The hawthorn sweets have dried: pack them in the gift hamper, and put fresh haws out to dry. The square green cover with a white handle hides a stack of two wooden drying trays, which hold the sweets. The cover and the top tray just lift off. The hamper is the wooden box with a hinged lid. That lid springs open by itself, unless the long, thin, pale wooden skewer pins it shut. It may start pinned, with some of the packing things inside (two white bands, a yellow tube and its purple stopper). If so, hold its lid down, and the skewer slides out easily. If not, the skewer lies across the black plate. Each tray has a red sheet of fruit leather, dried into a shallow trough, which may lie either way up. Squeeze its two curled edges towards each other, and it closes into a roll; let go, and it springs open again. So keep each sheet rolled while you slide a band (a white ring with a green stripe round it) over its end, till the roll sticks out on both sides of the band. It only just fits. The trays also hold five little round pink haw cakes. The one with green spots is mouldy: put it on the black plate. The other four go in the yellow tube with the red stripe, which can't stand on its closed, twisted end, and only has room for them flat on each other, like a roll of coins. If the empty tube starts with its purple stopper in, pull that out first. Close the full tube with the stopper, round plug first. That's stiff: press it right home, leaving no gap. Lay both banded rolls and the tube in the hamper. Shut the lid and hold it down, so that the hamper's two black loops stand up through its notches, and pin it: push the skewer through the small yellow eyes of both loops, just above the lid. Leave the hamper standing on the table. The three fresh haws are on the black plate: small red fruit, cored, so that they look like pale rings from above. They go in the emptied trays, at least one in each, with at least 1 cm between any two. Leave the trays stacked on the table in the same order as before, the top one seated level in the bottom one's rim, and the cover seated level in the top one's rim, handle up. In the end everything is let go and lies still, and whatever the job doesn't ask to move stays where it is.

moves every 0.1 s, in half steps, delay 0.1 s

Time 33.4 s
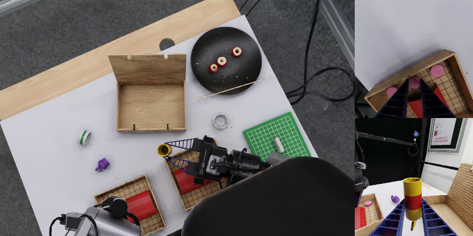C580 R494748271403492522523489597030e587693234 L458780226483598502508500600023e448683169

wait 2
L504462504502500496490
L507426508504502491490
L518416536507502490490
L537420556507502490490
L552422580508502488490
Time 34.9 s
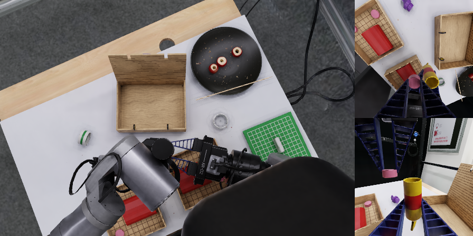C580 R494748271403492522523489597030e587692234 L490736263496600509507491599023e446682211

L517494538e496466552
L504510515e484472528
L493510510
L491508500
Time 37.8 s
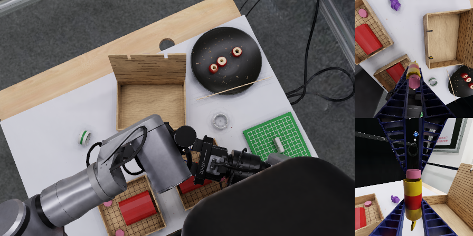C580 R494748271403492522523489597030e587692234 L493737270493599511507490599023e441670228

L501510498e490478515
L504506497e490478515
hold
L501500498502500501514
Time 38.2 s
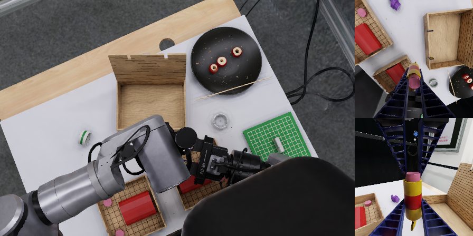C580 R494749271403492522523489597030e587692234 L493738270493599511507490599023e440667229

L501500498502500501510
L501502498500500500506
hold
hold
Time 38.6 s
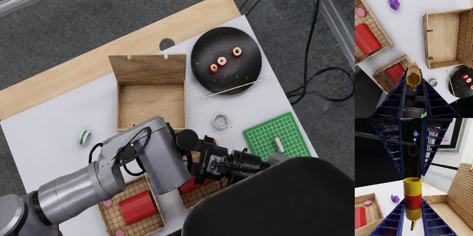C580 R494749271403492522523489597030e587692234 L493738270493599512508489599033e440667229

hold
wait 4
L483500485497502505500
L468500470497504510500
L447530453498508513500
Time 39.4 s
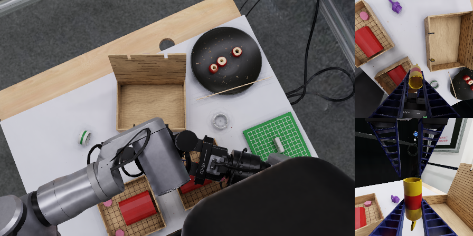C580 R494749271403492522523489597030e587692234 L490738268490599511508490599033e438667228

L432560439497510514500e461494458
L423574426495510515500e462498452
L425572431495510515500
L425574427495510515500
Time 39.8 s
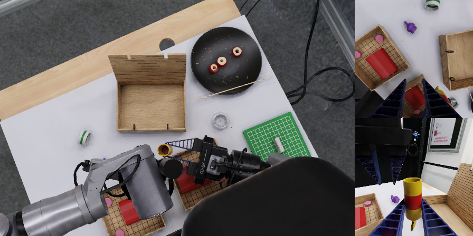C580 R494749271403492522523489597030e587692234 L476750256481598510516493598033e431667220

L424574428495508515500
L428570430495508515500
L432564439496508513500e492514445
L449548450496506509500e496514453
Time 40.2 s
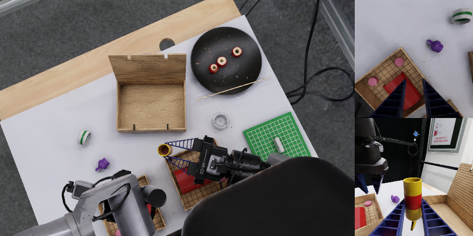C580 R494749271403492522523489597030e587692234 L461765243471595510523497597033e427668210

L464536464496502507500
L483518485
L495504493
hold
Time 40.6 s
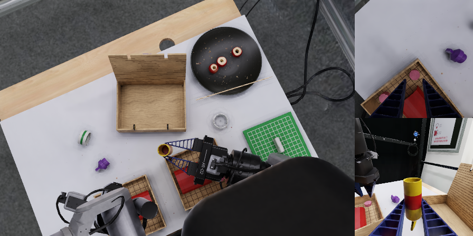C580 R494749271403492522523489597030e587692234 L454771237467594508525501597033e427670204

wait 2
L501510503
L498522504
L500534500
L501538498
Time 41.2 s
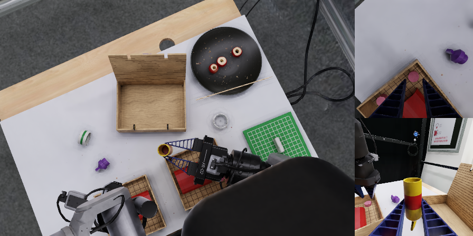C580 R494749271403492522523489597030e587692234 L454774237467594509525500597033e428671204

L501530498
L499520497
L501510498500500500478
L503504499500500500478
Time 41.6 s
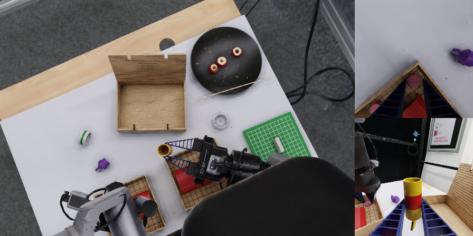C580 R494749271403492522523489597030e587692234 L454779237467594508525500597028e430673204

L503502499501500498488
L503502499501500498488
L503502499500500500488
hold
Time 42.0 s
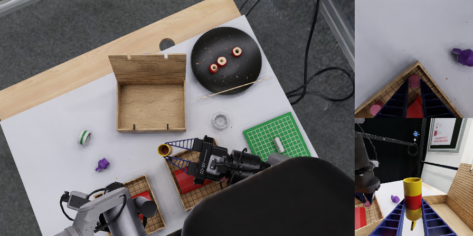C580 R494749271403492522523489597030e587692234 L454779237467594509525500597023e430673204

hold
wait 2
L509460504499494493490
L513420509499488484490
L540404545504490482490
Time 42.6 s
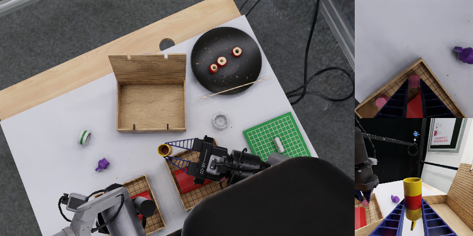C580 R494749271403492522523489597030e587692234 L455774236470595506522501598023e428671204

L569408564506492483490
L587410577508496484490e518508536
L586410579508498488490e529514546
L590412579507496490490
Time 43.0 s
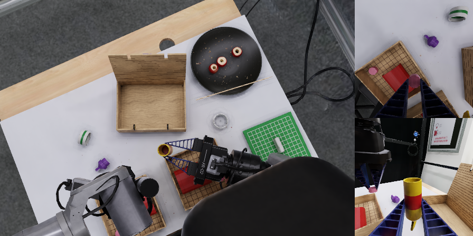C580 R494749271403492522523489597030e587692234 L468755248480598507516496599023e427667210

L587410582510498494490
L586412579512496499490
L585414576511492501490
L562448556503480508490e570482589
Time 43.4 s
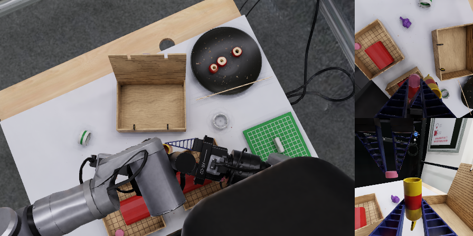C580 R494749271403492522523489597030e587692234 L486737263482598512512490599023e438669225

L535480538497468514490e569480577
L512502520499482511490
L505510507
L500508500e496484512
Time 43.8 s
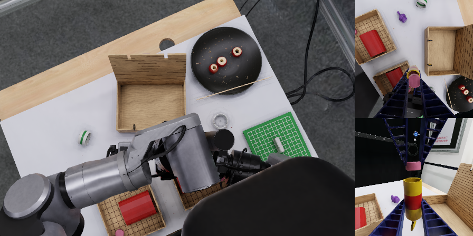C580 R494749271403492522523489597030e587692234 L493733270475596509499490599023e449666238

L501504498e496484512
L496500504
hold
hold
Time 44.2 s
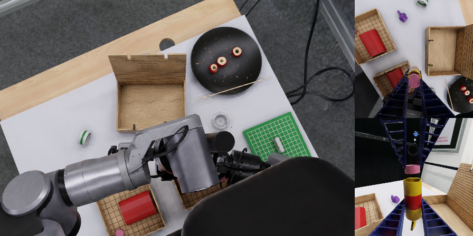C580 R494749271403492522523489597030e587692234 L493734269475596509499490600023e448664239

hold
L499502502
L502508501
L502510501498500499490e495478515
L504510500e493468519
L496506504
L500508500
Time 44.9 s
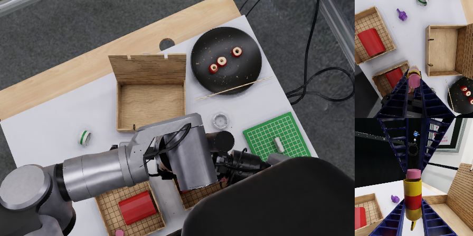C580 R494749271403492522523489597030e587692234 L493736270475597509499491600023e448661241

L500510500e496478512
L503510499e496472516
L499504502
hold
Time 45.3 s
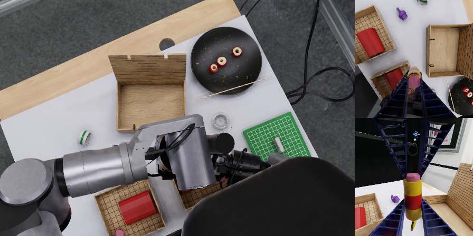C580 R494749271403492522523489597030e587692234 L493738270475596509499491600023e448658243

L500500500501500498514
L500500500501500498510
L500500500500500500506
L503500499
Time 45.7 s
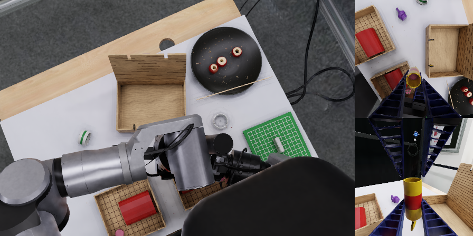C580 R494749271403492522523489597030e587692234 L493738270476597509498490600033e447658243

hold
hold
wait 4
L489498481496488503500
L479496462493474505500
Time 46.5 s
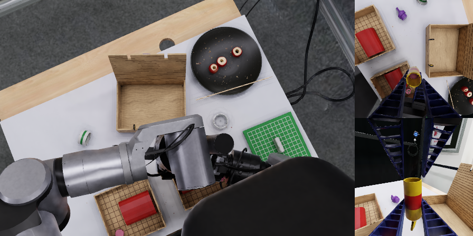C580 R494749271403492522523489597030e587692234 L493738269475596508497491600033e447658243

L467520436490464506500
L454548419491460509500e477510479
L448562407488460510500e473510473
L445560410488460510500
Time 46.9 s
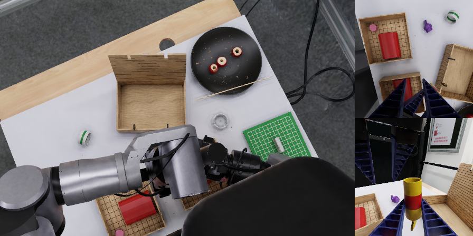C580 R494749271403492522523489597030e587692234 L485744255469595494470496595033e444661239

L448560407489458508500
L447562404489458508500
L449562405488456510500
L446562406488456510500e477520453
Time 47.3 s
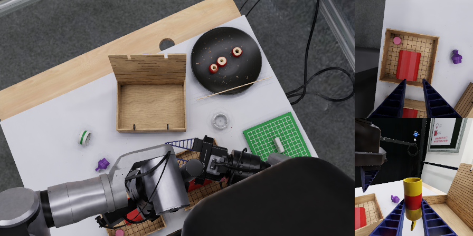C580 R494749271403492522523489597030e587692234 L474757236468592477442500581033e439666229

L452558413491460509500e478514455
L452552418490464511500
L465540436492472507500
L471528454496480504500
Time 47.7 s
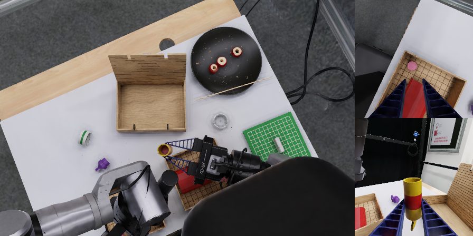C580 R494749271403492522523489597030e587692234 L465768219470588462422500562033e435670220

L487514478497490501500
L495504493
hold
hold
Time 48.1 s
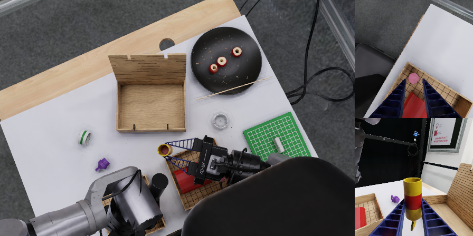C580 R494749271403492522523489597030e587692234 L462771215472587459418500557033e434671217

hold
L502522501
L502544501
L502542496
L498534495
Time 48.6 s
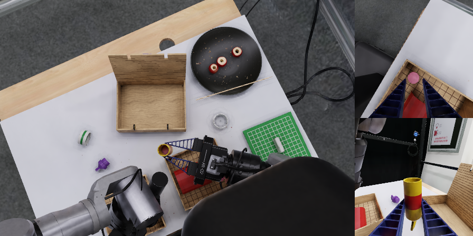C580 R494749271403492522523489597030e587692234 L463776216472587459418500557033e436673217

L499518497499500502478
L499506497499500502478
L499500497500500500488
L499500497500500500488
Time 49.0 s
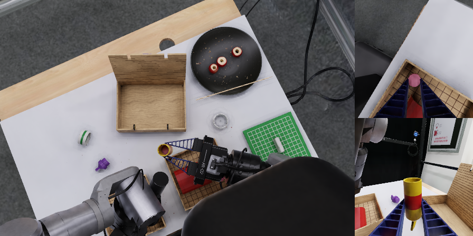C580 R494749271403492522523489597030e587692234 L463779215472587459417500556023e438674217

L499500497500500500488
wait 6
L504462506
L507422513
L527416554504496497490
L545424581505492494490
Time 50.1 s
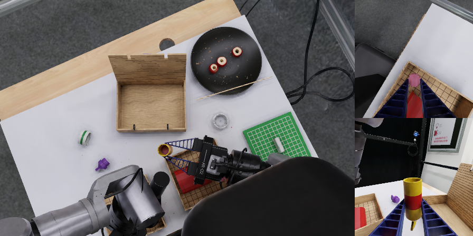C580 R494749271403492522523489597030e587692234 L464769216472586457417500555023e435671219

L554426601508488493490
L554428606507488495490
L555428608507488495490
L556428607507486495490
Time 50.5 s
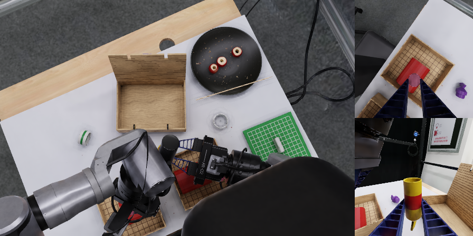C580 R494749271403492522523489597030e587692234 L474754235479588458413502548023e438666229

L556428607507486495490
L556428607504488496490e544446573
L554428603504488496490e546438570
L546430604508488497490
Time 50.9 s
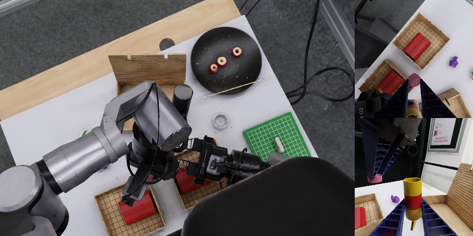C580 R494749271403492522523489597030e587692234 L487739256487590459408505540023e446659242

L536462572506490496490
L524490546504492497490
L512506520e514478516
L508508511e506474514
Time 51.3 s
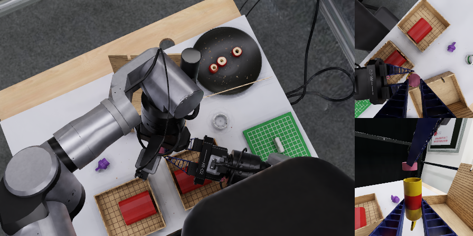C580 R494749271403492522523489597030e587692234 L493733268491592461406505534023e453653249

L496506504
hold
hold
hold
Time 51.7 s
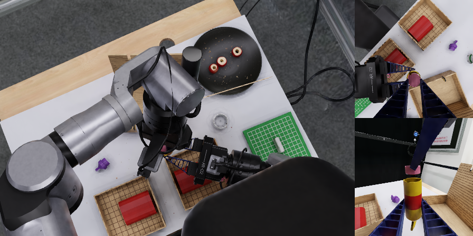C580 R494749271403492522523489597030e587692234 L493734269491592462406505534023e454650250

L500502500
L500506500
L500510500501500498490
L501510498
L501510498e500490504
L503512499e504488506
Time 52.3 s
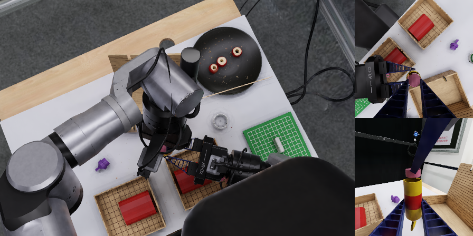C580 R494749271403492522523489597030e587692234 L494736269492592462406506534023e454651250

L496510503
L500508500
L502506501
hold
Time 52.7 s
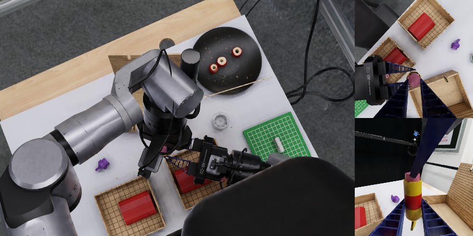C580 R494749271403492522523489597030e587692234 L494738269492592462406506534023e455649251

L500500500
hold
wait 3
L500500500500500500514
L500500500500500500510
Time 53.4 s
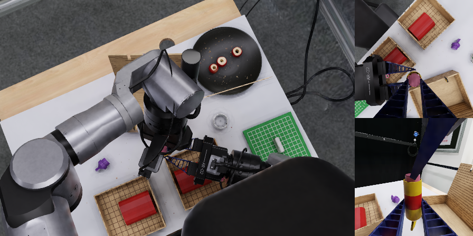C580 R494748271403492522523489597030e587692234 L494738269492592462406506534025e455650251

L500500500500500500506
hold
hold
hold
